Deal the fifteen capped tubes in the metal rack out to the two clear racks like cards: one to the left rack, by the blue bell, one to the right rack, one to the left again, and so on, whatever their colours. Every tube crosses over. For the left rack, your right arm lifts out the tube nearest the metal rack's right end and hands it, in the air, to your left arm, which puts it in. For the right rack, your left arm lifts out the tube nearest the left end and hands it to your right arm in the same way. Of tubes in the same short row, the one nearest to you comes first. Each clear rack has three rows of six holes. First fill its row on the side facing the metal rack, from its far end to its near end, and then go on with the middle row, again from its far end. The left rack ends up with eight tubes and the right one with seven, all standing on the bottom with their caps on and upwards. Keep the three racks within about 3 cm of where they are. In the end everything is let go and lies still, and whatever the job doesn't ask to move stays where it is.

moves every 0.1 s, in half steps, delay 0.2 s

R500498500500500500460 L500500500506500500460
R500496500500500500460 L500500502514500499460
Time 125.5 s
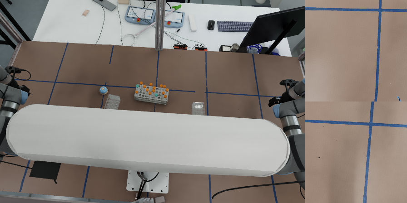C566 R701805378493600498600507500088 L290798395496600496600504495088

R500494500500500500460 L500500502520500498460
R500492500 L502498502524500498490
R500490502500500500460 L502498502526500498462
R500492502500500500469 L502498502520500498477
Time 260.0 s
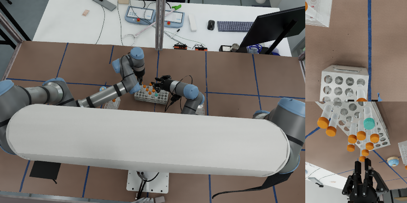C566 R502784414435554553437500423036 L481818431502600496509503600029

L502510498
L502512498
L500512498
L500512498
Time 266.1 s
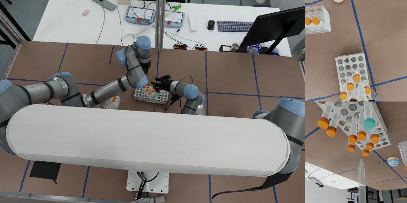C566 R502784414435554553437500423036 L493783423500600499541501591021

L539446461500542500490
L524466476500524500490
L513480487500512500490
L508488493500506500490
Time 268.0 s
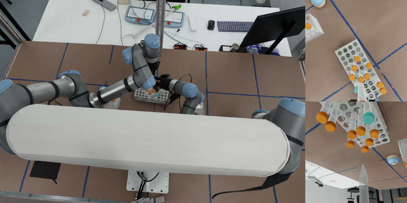C566 R500781415435554553437500422036 L501773416500600499564501577021

R496492506
R498496504
hold
hold
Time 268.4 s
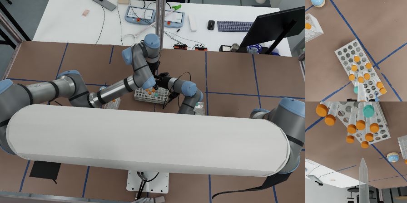C566 R499780416435554553437500423036 L501773417500600499564501577021

hold
hold
hold
R502502500500500500464
R502502500500500500464
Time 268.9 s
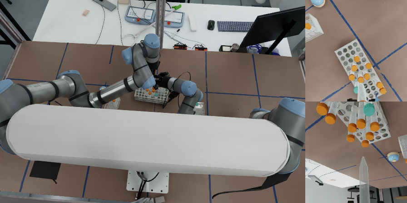C566 R499779417435554553437500423036 L501773417500600499564501577021

R502502500500500500464
hold
R500500500500500500473
R500500500500500500486
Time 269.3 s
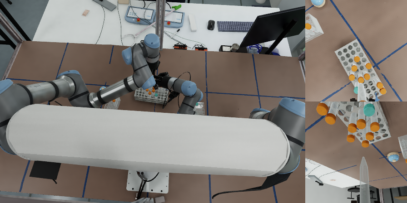C566 R499780417435554553437500423015 L501773417500600499564501577021

R500500500500500500486
R500500500500500500486
L500500500500500500515
L500500500500500500515
L498488500500500500515
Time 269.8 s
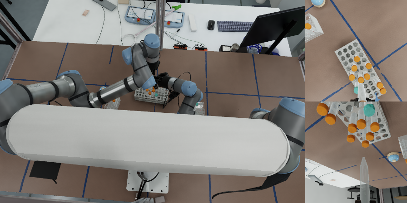C566 R499780417435554553437500423015 L501773417500600499564501577021

L496478502500500500515
L496478502500500500511
L498478502
L502484500
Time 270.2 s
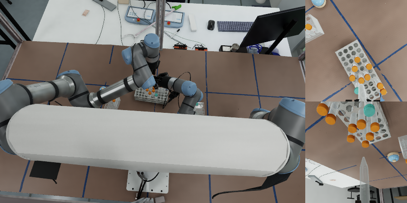C566 R499780417435554553437500423015 L500772417499600499564501577036

L502488500
L504492500
L504494500
L504494500
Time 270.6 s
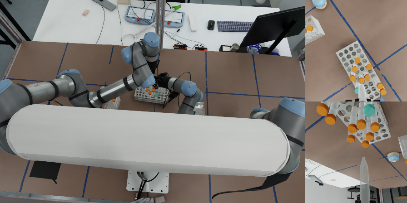C566 R499780417435554553437500423015 L499771417499600499564501577036

L502496500
hold
hold
hold
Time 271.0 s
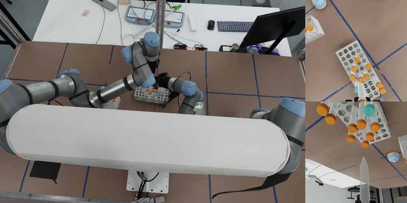C566 R499780417435554553437500423015 L500770417500600499564501577036

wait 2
R510510495500502500490
R541540481498510500490
R589580459496520500490
R643618431494530500490
R699644405494540500490
R670616417496532500490
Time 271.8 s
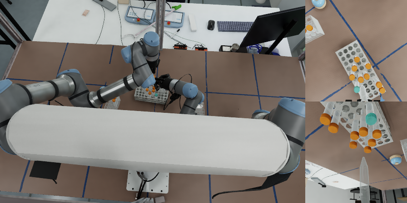C566 R506786414438555556433499426015 L500770417500600499564501577036

R703614400498536500490
R730600388498540500490
R688574409500532500490
R713560400502536500490
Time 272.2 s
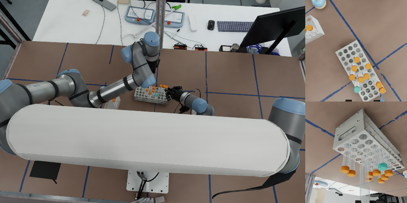C566 R530802403448556564422498438015 L500770417500600499564501577036

R721538401504536500490
R727520400504536500490
R710504412506532500490
R665494431504524500490
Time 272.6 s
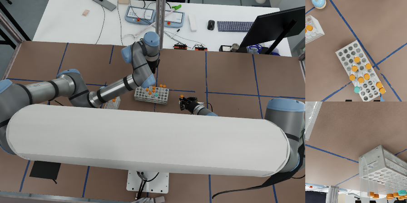C566 R556809391458556572413499451015 L500770417500600499564501577036

R609490456504516500490
R562492473502508500490
R531494486
R514496493
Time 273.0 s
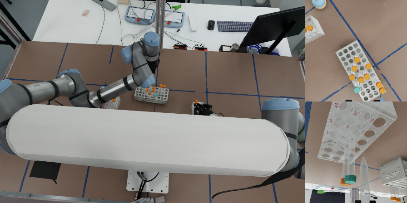C566 R575809384466555576409500459015 L500770417500600499564501577036

R506496496
R502496496
hold
hold
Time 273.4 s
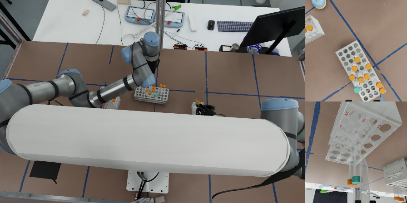C566 R577809383466555577408500460015 L500770417500600499564501577036

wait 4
R502512504 L498508498500488500500
R504524506 L496516494500478500500
R504536506 L493526492498468494500
R504542506 L491530491495464490500
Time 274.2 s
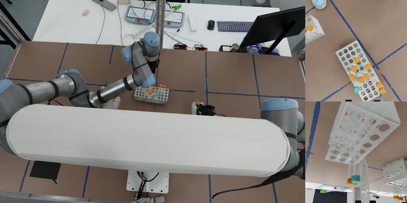C566 R577809383466555577408500460015 L500771417500600499562501579036

R502544504 L491532489491462485500
R502544502 L491532489488462479500
R500534502 L493522492491470483500
R500532500 L494520494491470481500
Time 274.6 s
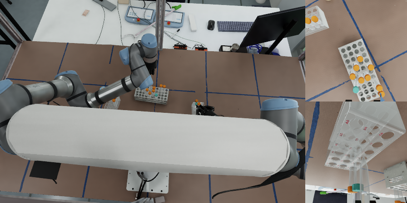C566 R577814383466555577408500460015 L499775416504600497549501587036

R500532500 L494518494490470479500
R500524500 L496514494493478483500
R500526500 L496514494492476481500
R500526500 L496514494492474479500
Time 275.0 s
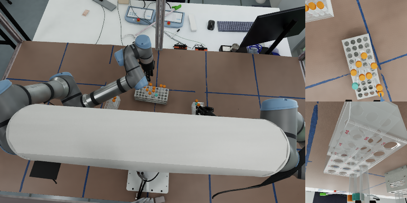C566 R577817383466555577408500460015 L498778415513599494538501593036

R500520502 L496510496495478482500
R500520502 L496510496494474478500
R500520502 L496510496494472476500
R500520500 L498510496494468474500
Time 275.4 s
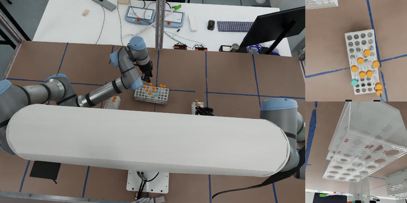C566 R577820383466555577408500460015 L498779415521597493529500596036

R500522500 L498510496494466472500
R500520500 L498508496496464470500
R500520500 L498508496496464470500
R500518500 L498506498498464468500
